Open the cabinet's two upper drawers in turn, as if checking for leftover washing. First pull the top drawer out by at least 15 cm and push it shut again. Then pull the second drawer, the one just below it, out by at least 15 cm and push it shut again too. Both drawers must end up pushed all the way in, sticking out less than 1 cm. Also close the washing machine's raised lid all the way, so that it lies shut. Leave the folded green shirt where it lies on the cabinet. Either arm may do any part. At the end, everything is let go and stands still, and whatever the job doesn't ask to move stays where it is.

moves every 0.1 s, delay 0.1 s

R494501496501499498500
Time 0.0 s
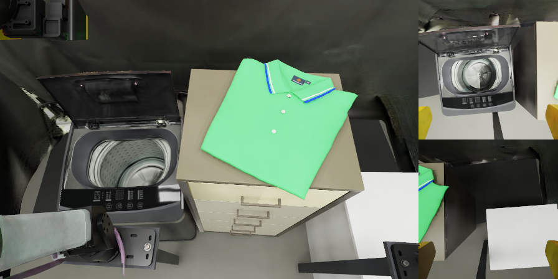C562 R628570318505588548600498492094 L434570329502587549600500496094

R488503493502497497500
R477505486503495494500
R471503481506493492500
R463505476508492489500
R460509473510492487500
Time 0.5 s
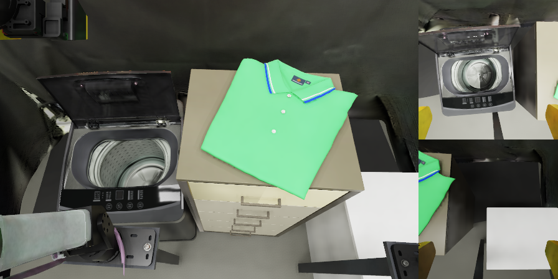C562 R619574313505587549600493502094 L434570329502587549600500496094

R455516470511491484490
R455520469512492482490
R456524470514494481486
R460526473516497481491
R464529475517500482487
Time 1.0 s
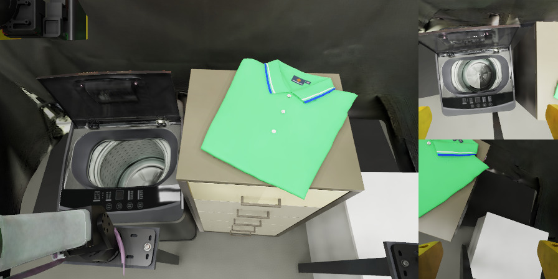C562 R593584298504580560591472531079 L434570329502587549600500496094

R467531476518501482491
R467534479520500482487
R466535479520497484492
R465537481520495485488
R462536482520492487492
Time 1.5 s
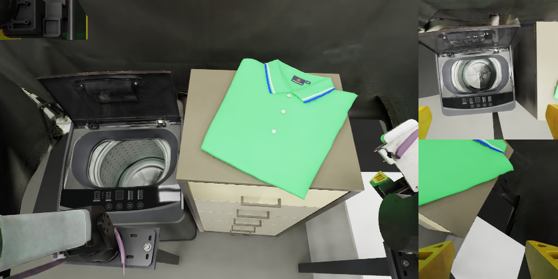C562 R571605283515566573571441539057 L434570329502587549600500496094

R458540484519489488487
R455544484518487488491
R455547485517485488487
R454549486516483487491
R452550488515482488493
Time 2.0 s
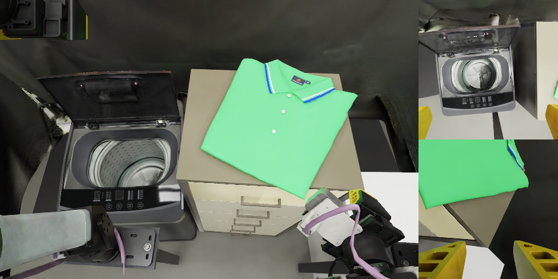C562 R557625276515551585549422538038 L434570329502587549600500496094

R449551489514481488500
R451554492514480486500
R454556494514479483500
R459556499514479482500
R461555502514479482500
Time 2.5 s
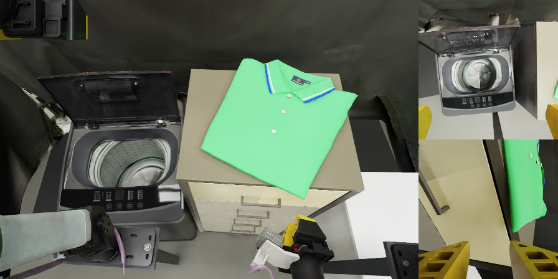C562 R541652271505538592525410535034 L434570329502587549600500496094

R467549507513481484500
R472544510512482485500
R478534513510487489500
R482527514508492493500
R487518513507495495500
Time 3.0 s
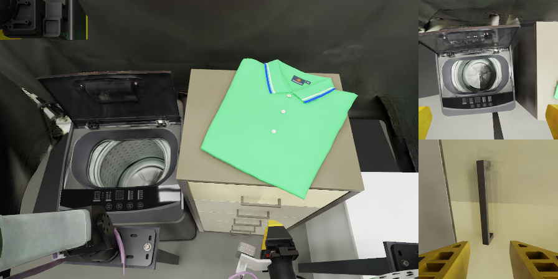C562 R532675274492531595503405531034 L434570329502587549600500496094

R490512510506496497500
R494504506506496497500
R498500504506497496500
R502498504506498495500
R505497504506499495500
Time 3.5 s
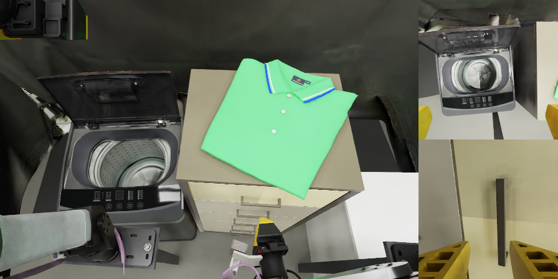C562 R528679275489530595504405531034 L434570329502587549600500496094

R505497504506499495500
R505497504506499495500
R505498504505499495500
R503497503504499496500
R502497502502500497500
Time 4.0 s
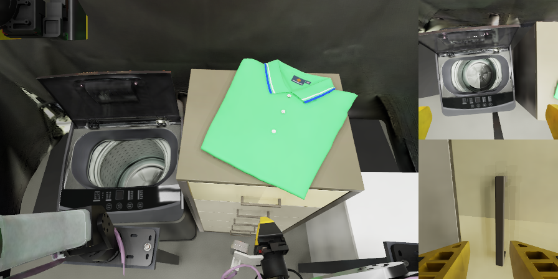C562 R529679276489527596501404527034 L434570329502587549600500496094

R501498500
hold
hold
hold
hold
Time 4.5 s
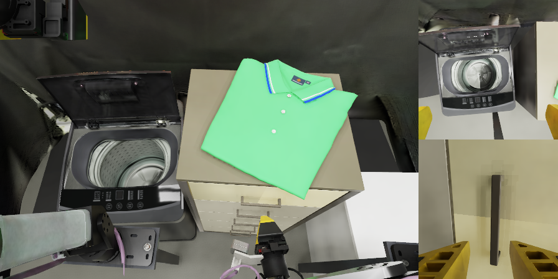C562 R529678277490525596498403525034 L434570329502587549600500496094

R500501504
R500501509
R501502516
R500500520
R495498520
